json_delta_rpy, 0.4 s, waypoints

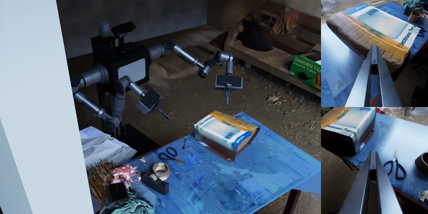R 570 -77 181, 77 29 -56, 35 -94 0, 0. L 713 285 177, 52 -66 -55, -78 -62 1, 0. Base. Camera 1626 -1121 1264, -60 57 -56, 68 73 0

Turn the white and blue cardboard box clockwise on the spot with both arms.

{"right": {"position": {"x": -0.4, "y": 0.7, "z": 0.2}, "rotation": {"roll": -0.2, "pitch": 0.3, "yaw": -0.4}}, "left": {"position": {"x": -0.1, "y": 0.0, "z": -0.4}, "rotation": {"roll": 0.0, "pitch": 0.1, "yaw": 0.0}}, "base": {"forward": 19.3, "left": 5.6, "turn_left": 0.4}}
